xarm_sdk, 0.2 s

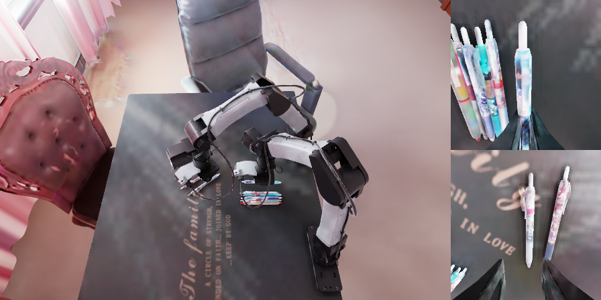R 379 -40 80, -3 0 -100, 63 -78 -2, 37. L 175 -33 44, 0 -2 -100, -3 -100 2, 9. Camera 316 455 948, -1 -57 -82, -100 2 0
right.set_servo_cartesian([378.5, -39.5, 79.8, -178.9, 0.9, 38.9])
right.set_gripper_position(322)
left.set_servo_cartesian([175.1, -32.5, 43.5, 178.9, 0.2, -1.8])
left.set_gripper_position(82)

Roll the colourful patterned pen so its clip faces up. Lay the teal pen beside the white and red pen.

right.set_servo_cartesian([386.2, -40.3, 69.6, -179.6, 1.0, 37.3])
right.set_gripper_position(329)
left.set_servo_cartesian([174.4, -24.9, 41.5, 180.4, 0.7, -0.2])
left.set_gripper_position(36)
